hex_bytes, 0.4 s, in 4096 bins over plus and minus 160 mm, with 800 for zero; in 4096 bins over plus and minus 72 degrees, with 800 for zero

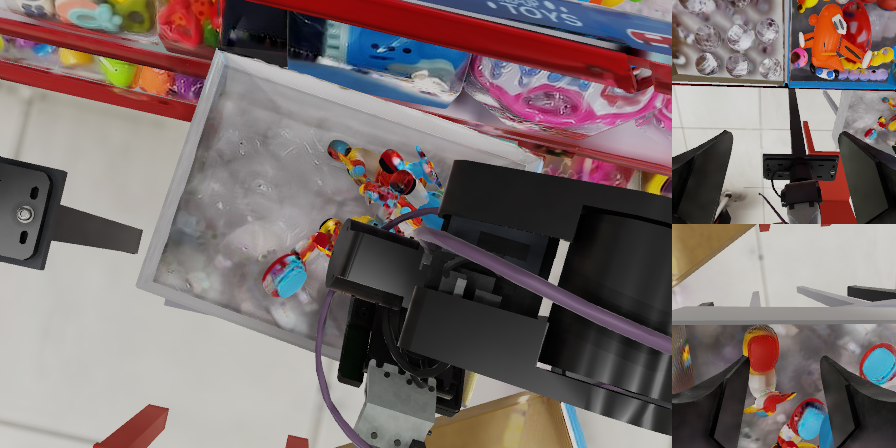R 82 865 -54, -27 85 -46, -94 -13 31, 59. L -286 409 351, 9 89 44, 98 -1 -19, 87. Camera 948, 4 100 7, 100 -4 0

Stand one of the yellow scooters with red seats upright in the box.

7D1B7E7275E68A09DC3A0800800800800800800000
